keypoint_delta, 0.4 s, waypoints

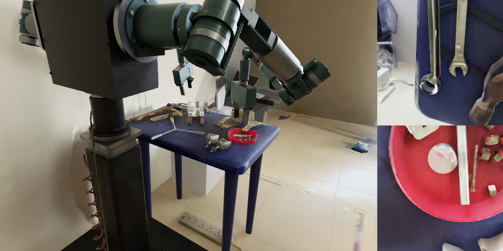R 230 393 1010, 1 100 0, 25 -1 -97, 79. L -14 362 1403, 13 96 24, -48 28 -83, 79. Camera 488, 0 39 92, 100 0 0

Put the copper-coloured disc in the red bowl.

R500483500500500506502500497 L500500500498501496502499504
